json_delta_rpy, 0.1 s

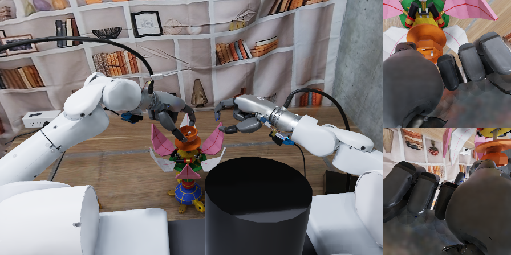R 510 -79 294, 20 71 -68, -90 -14 -41, 23, tips -31 -155 226, -28 -184 226, -7 -148 128, 12 -151 122, 32 -151 116. L 504 18 273, -9 -25 -96, 94 -33 0, 51, tips -47 139 233, -48 202 233, -12 147 136, 10 150 133, 29 151 125. Camera -204 71 813, 80 -8 -59, -10 -99 0

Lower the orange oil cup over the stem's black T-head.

{"right": {"grip": 0.25}, "left": {"position": {"x": 0.2, "y": 0.2, "z": -1.7}, "grip": 0.05}}
